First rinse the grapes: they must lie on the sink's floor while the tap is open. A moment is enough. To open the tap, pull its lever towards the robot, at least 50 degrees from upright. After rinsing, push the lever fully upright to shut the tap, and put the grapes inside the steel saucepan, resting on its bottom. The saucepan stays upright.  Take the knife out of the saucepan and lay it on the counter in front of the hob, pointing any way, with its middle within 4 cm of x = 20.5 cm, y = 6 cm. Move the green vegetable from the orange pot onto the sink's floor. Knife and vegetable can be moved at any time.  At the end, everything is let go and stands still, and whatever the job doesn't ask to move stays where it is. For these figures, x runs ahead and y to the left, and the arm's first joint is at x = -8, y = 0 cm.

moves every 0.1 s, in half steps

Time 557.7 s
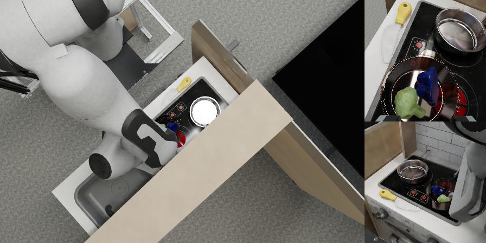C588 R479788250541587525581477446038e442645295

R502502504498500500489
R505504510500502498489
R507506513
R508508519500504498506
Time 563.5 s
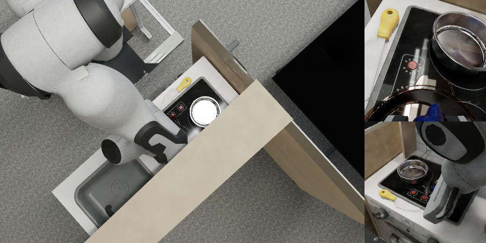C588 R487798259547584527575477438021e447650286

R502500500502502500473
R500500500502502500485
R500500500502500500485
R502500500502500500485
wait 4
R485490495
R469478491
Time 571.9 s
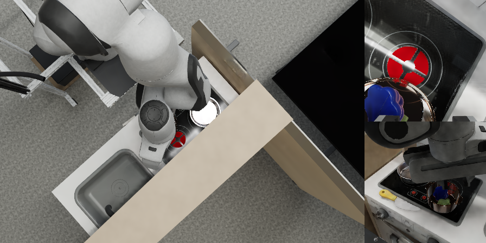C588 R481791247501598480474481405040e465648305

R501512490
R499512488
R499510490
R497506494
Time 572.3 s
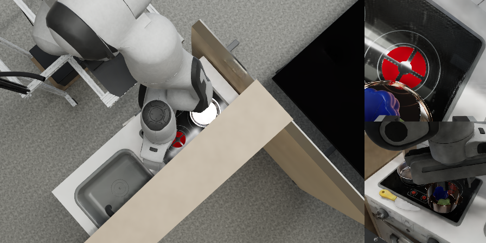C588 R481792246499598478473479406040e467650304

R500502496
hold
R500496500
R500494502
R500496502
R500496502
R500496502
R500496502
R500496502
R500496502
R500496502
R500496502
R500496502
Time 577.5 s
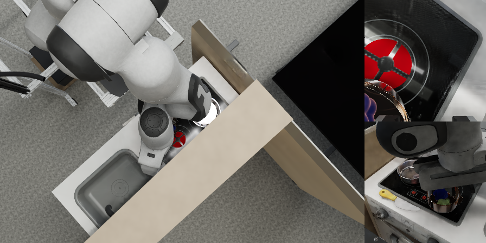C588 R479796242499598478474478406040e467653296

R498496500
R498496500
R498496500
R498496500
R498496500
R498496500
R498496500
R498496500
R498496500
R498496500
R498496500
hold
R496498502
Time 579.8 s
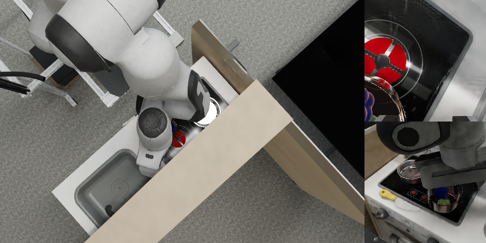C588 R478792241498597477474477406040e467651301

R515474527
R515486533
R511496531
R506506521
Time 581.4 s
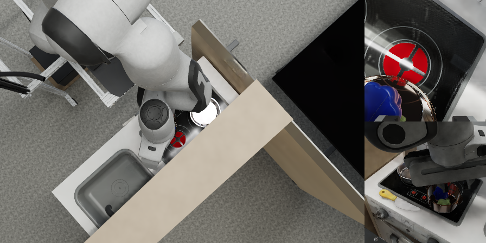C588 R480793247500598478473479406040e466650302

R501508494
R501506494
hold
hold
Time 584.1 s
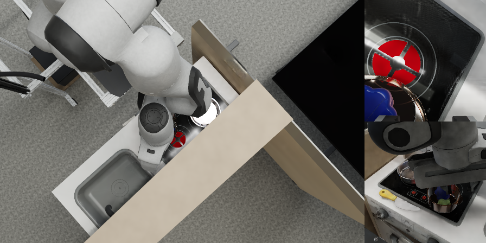C588 R479794245499598478472479406040e466651299

R506506495
R506506495
R506506495
R504506498
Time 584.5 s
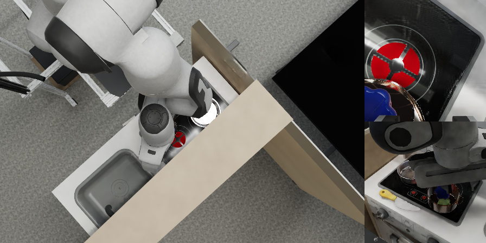C588 R480795244500598478473479406040e466651299

R502506500
hold
hold
R501492492
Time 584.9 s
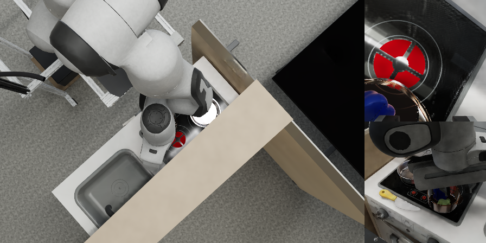C588 R480796245499598479474479406040e468652298

R501490492
R499490494
R500492498
R500492500
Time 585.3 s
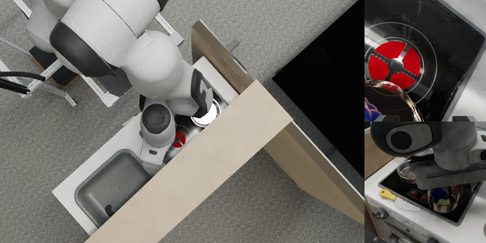C588 R480796244499598478474478406040e468652298

R500492502
R500492502
R500494502
R498494502
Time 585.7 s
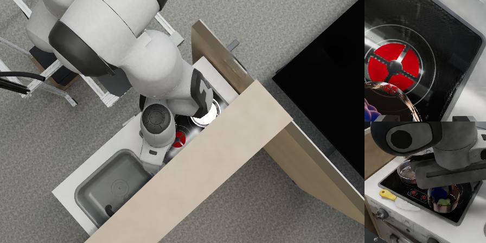C588 R480796243499597478474478406040e467652298

R498496504
R496498504
R497500506
R499500506
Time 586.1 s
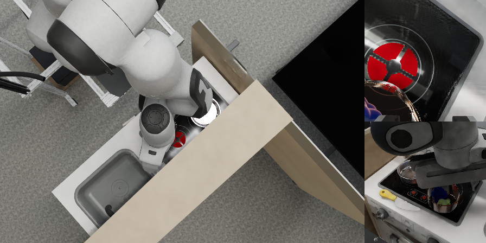C588 R480795243499597478473478406040e467652298

R501500506
hold
hold
hold
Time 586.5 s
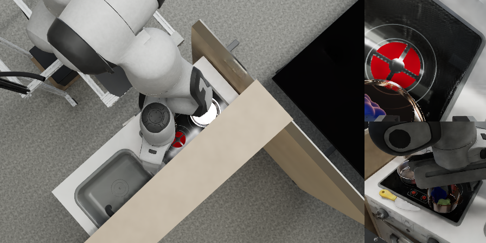C588 R480795244499597478474478406040e467652299

hold
hold
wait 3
R502490500
R502476498
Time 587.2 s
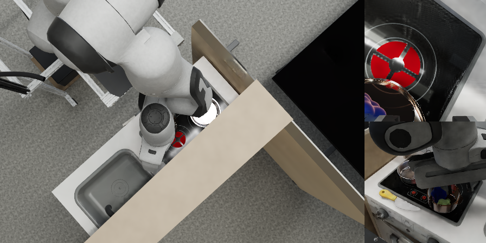C588 R480795244499598478473479406040e467651300

R502464500
R504458504
R503462512500506498506
R502470518502512498506
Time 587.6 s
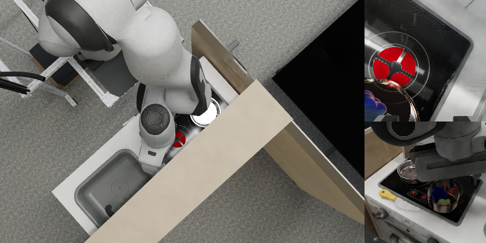C588 R480789244499598479471479407044e467648309

R500482522502526496505
R500490522504538496500
R500494522504546496500
R500496522502550496500
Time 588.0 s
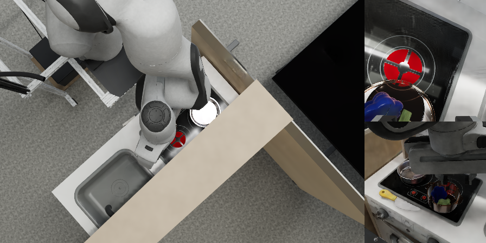C588 R481787248499598482454483413044e467647315

R500496520502552496500
R498498520500554496500
R498498518500554498500
R498500516500554498500
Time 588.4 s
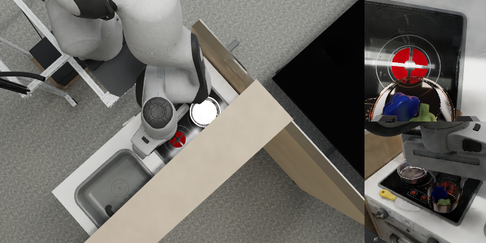C588 R481787252498599486432488428044e467646320

R497500514500554498500
R497498512498554500500
R497498510498554500500
R499498510498554500500
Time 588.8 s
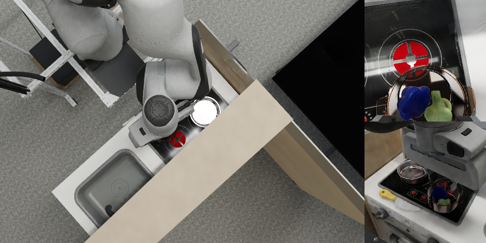C588 R482787257497599490415492448044e467646325

R499498510498554500500
R499496510498554500500
R499496508496554500500
R499494506496550500500
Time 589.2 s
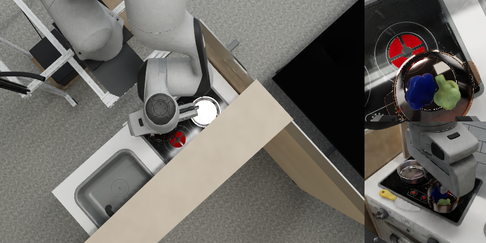C588 R482786261497600494404495473044e467646329

R498496502494540501500
R498494500494536501500
R498494500496538500500
R500494498496532500500
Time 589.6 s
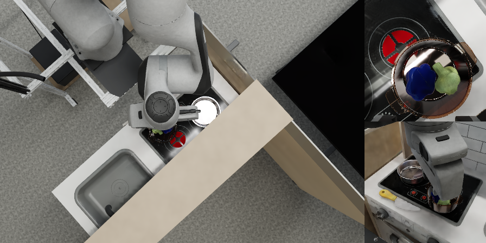C588 R482786263497600497400497492044e467646332

R500494496494526501500
R499496494492522501500e524518542
R499496490492516501500e526518538
R499496488492510503500
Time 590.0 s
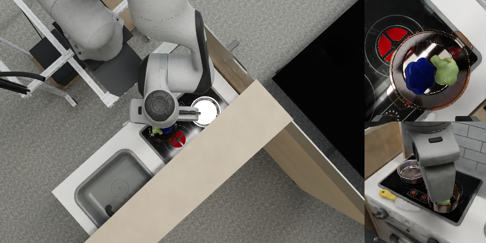C588 R482786265498600498400498502044e467647334

R498496484492504503500
R498494482492502503500
R500494482492502503500
R500494484492502503500
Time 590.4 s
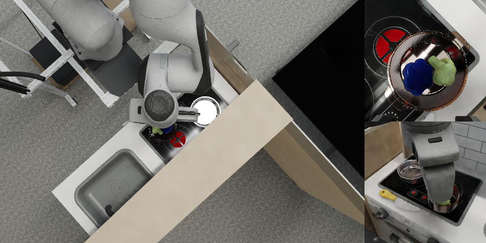C588 R482786264497600497400497503044e468647336

R501496486492500503500
R503498488
R503498492
R502500496
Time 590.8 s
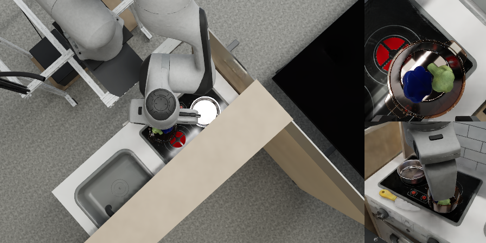C588 R482785263496600494400496504044e470649338

hold
R500502504
R500502504
R500502504
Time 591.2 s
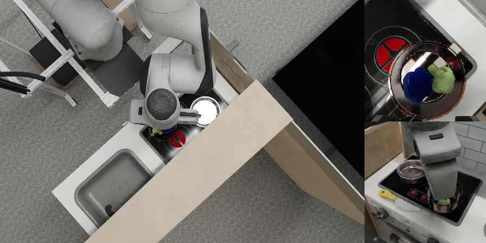C588 R482785263496600493400496503044e470649339

hold
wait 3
R500502500502492498460
R502504498500482498460
R504506496500468498471
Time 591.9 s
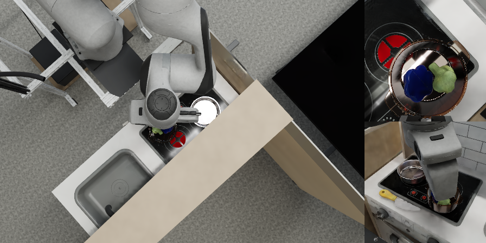C588 R482786263496600494400495497004e471649338

R505504491498460496493
R509502487495454494500
R511502485495450492500
R513500487495450490500
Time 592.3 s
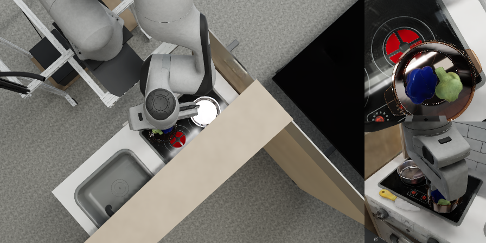C588 R482788262497600493404495474000e470648333

R513500487495450490500
R513498487495450490500
R515498484495448492500
R513496485493448493500
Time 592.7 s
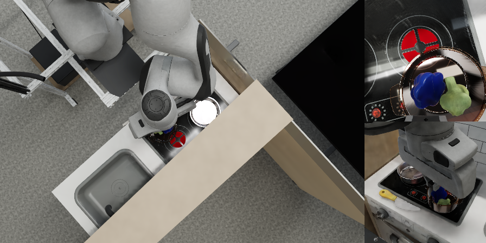C588 R483789262502600493414498450000e469647326

R512496483493448493500
R512496483491448493500
R510496483491448493500
R510496483491448495500
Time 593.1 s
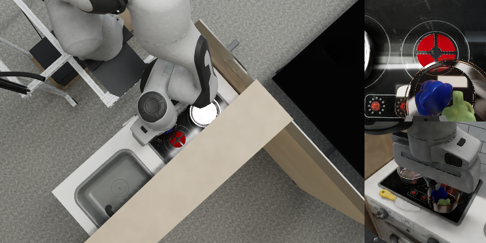C588 R484790261507600493430500428000e469647322

R508494483491448495500
R507494485491452495500
R507494487491454495500
R507500487494468497500
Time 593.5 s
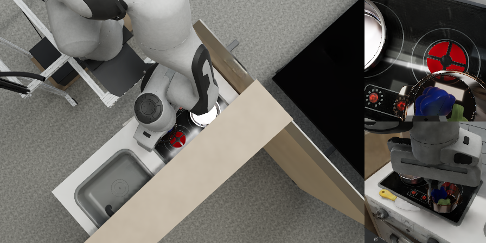C588 R484791260511599492452499413000e469647320

R507506487496482498500
R507508487498492498500
R505514489
R503520488
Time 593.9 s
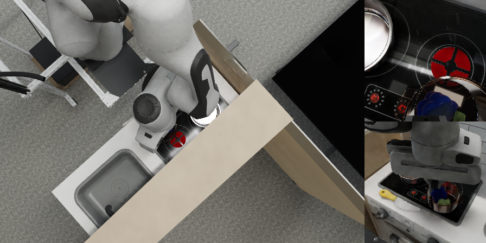C588 R485791260513599493454499411000e470648319

R501522488
R499518486
R499512486
R499508486
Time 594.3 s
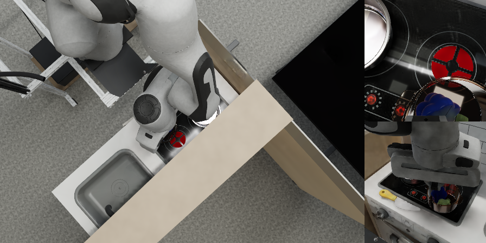C588 R485793260513599493455499411000e472649319

R499506488
R499504490
R499504490
R499504494
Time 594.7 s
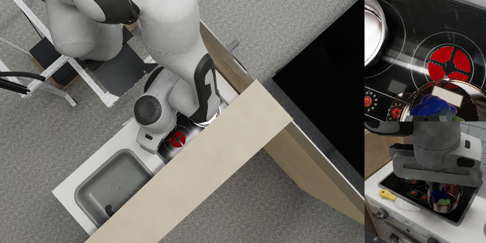C588 R485794258512599492455498411000e474650319

R500502496
hold
hold
hold
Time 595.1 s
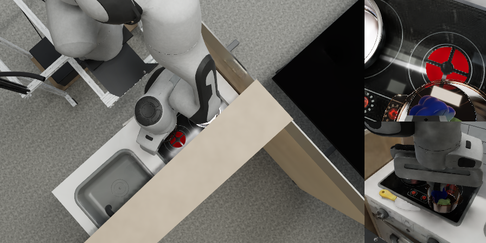C588 R485794258512599492455498411000e474651319

hold
R502506502
R506516499
R506520499
R502518498
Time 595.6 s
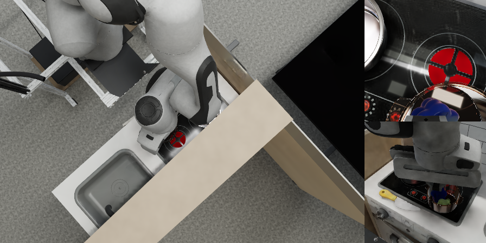C588 R486795258513599492454498411000e475651319

R500514496
R496512498
R495508492500512504500
R495506486500524504500
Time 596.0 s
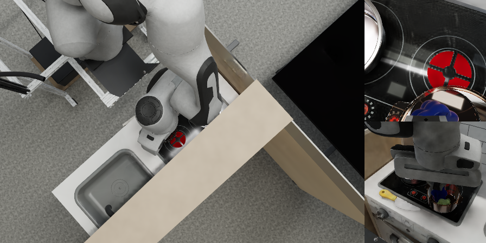C588 R487795258513599491453498412000e476652319

R494504482500534504500
R494504479500540504500
R494504477501538506500
R494504479501534506500
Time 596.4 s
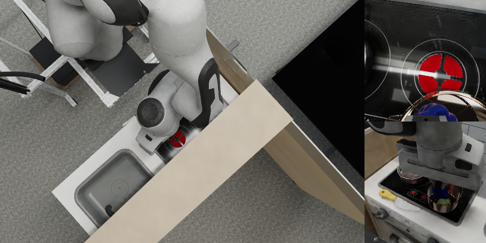C588 R488795256513599490438500422000e477652319

R496504480499532508500
R496502480499530508500
R498502480499530508500e514510501
R500500480497530508500
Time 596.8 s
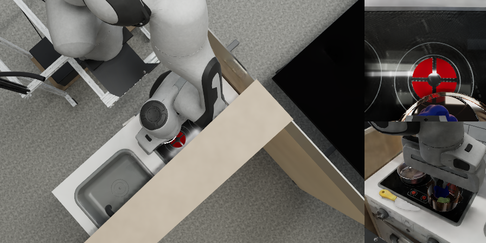C588 R488795254512599490427501432000e478653319

R494500477497526508500
R489500475497520508500
R488502477497514506500
R485500475495514507500
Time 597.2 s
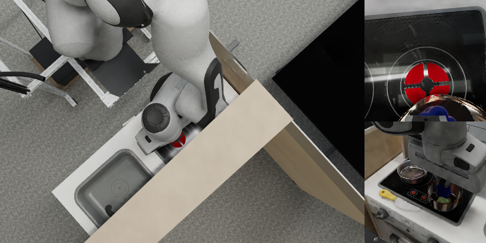C588 R488795252510599489421501438000e478654319

R483500474497514506500
R486502477497512506500
R488500481497512506500
R490502485497514506500
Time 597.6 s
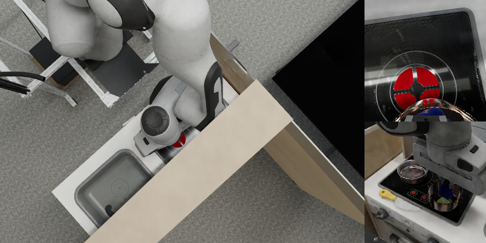C588 R487795250509599488418500443000e479655318

R493502495497512506500
R498502500497508506500
R498502502497504506500
R498502502497504506500
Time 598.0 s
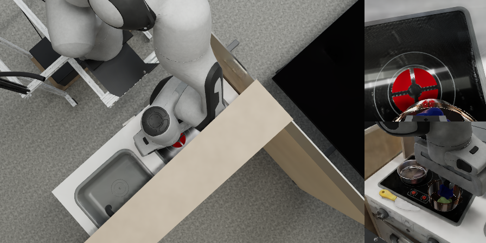C588 R487795249508599488416501445000e480655318

R498502502497502506500
R498504502497502506500
R500500500500500500500
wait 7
R500484500
R498466500
R498456502
R498446504
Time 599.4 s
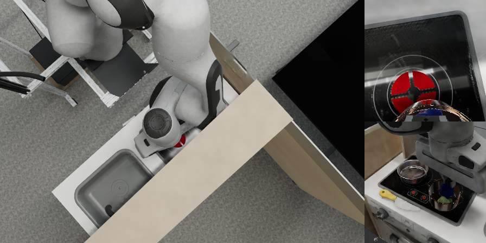C588 R487794248507599488416499445000e478654318

R484448520499494494540
R467454533497486492540
R458464544497480490536
R456470547499476488515
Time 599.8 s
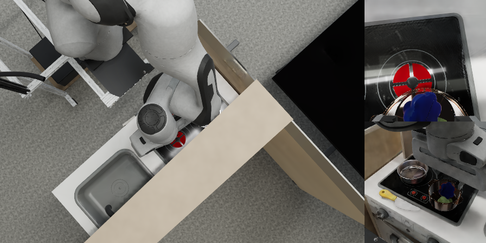C588 R484790251508599488420499440043e472649318

R462476544499478488500
R468478537499480488500
R477480528499484490500
R482482526497486492500
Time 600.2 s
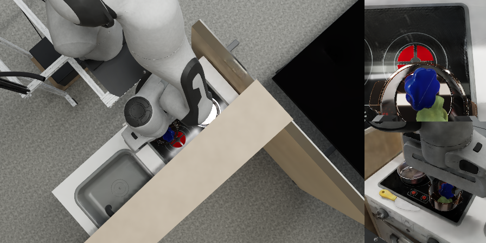C588 R480789255513599489426502433043e466646317

R484482524497488492500
R482484524497488494500
R482484524497488494500
R482484524497488494500
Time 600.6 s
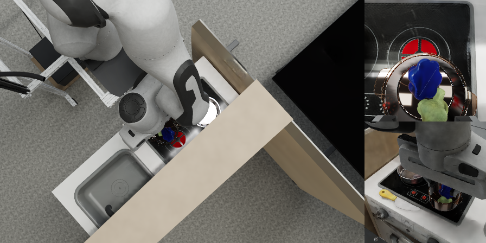C588 R478788257515598488430502428043e463645316

R486484519499492494500
R489484515499494494500
R491486511499498494500
R493486509
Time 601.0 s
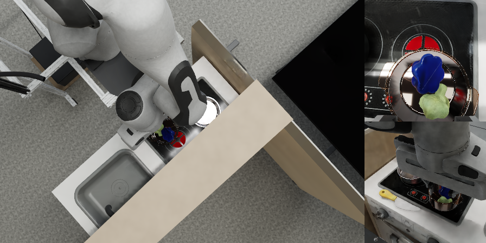C588 R478788258516598489432503427043e461644316

R493486509
R493488509
R495488509
R497490506
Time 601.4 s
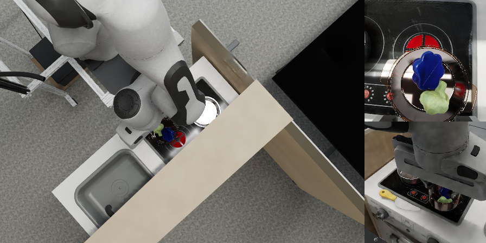C588 R477787259517598488432503426043e459643315

R498494502
hold
hold
hold
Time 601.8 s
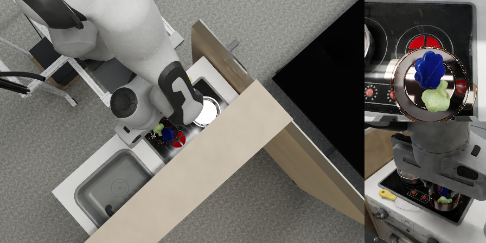C588 R477786260518598489432504427043e456642315

hold
hold
hold
hold
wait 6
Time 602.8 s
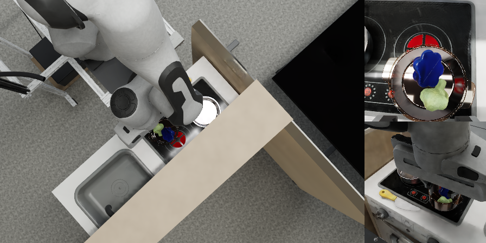C588 R476786259518598488432504427043e456643315

R504500498
R504500500
R504500502
hold
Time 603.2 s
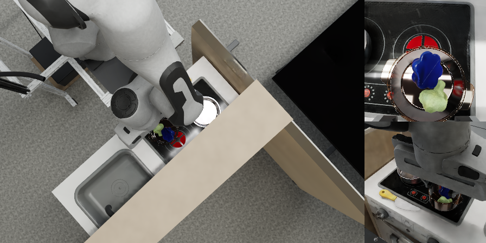C588 R476786259518598488432503426043e457643315

hold
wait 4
R508508477507490493490
R516514456511480489490
R511514453511480489500
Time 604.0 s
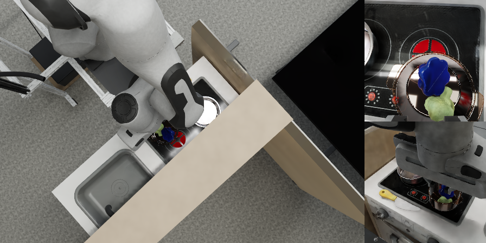C588 R479787258522597492436508424030e458643314

R511518447511478489506
R511520453513474489500
R511518467509478491500
R510520479506484495500
